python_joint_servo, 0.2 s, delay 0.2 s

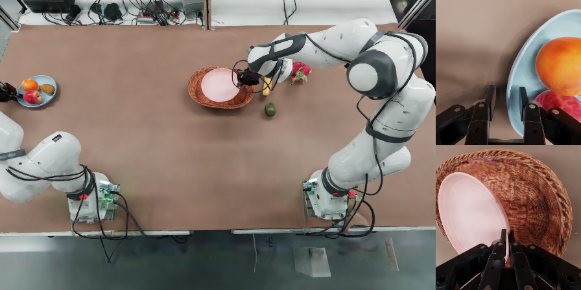R joints 10 20 24 -127 42 159 0, 490 -155 107, 4 47 -88, -10 -88 -47, 3. L joints 52 52 0 -78 -28 114 44, 478 994 23, 19 -43 -88, 36 -80 47, 28. Camera -233 -20 1101, 37 -2 -93, -2 -100 1
right.servo_j([0.176, 0.354, 0.410, -2.219, 0.741, 2.783, -0.003])
right.gripper.move(0.003)
left.servo_j([0.912, 0.903, -0.007, -1.360, -0.487, 1.990, 0.769])
left.gripper.move(0.028)

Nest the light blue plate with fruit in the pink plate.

right.servo_j([0.183, 0.352, 0.400, -2.193, 0.703, 2.765, 0.036])
right.gripper.move(0.000)
